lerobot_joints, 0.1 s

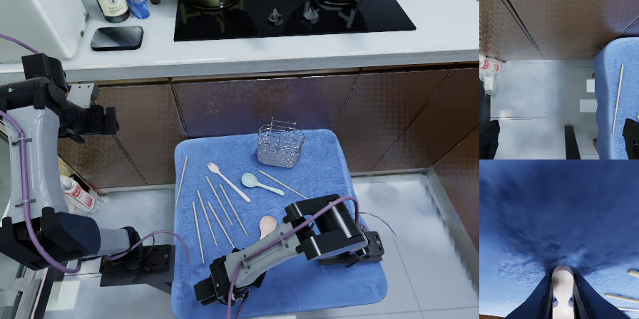R joints 105 119 73 -66 19 -41, -19 -28 15, 41 -25 -88, 50 86 -1, 14. L joints 13 74 90 -79 5 11, 274 357 296, 45 1 -89, 1 -100 -1, 90. Camera -186 10 840, 53 -2 -85, -6 -100 -1
{"right_j1.pos": 105.2, "right_j2.pos": 119.2, "right_j3.pos": 73.4, "right_j4.pos": -65.8, "right_j5.pos": 19.4, "right_j6.pos": -40.8, "right_grip.pos": 15, "left_j1.pos": 12.5, "left_j2.pos": 74.2, "left_j3.pos": 89.6, "left_j4.pos": -78.8, "left_j5.pos": 5.0, "left_j6.pos": 11.0, "left_grip.pos": 100}

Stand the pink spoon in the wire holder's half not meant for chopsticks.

{"right_j1.pos": 103.7, "right_j2.pos": 112.5, "right_j3.pos": 73.1, "right_j4.pos": -70.0, "right_j5.pos": 19.9, "right_j6.pos": -39.3, "right_grip.pos": 0, "left_j1.pos": 12.5, "left_j2.pos": 74.2, "left_j3.pos": 89.6, "left_j4.pos": -78.8, "left_j5.pos": 5.0, "left_j6.pos": 11.0, "left_grip.pos": 100}
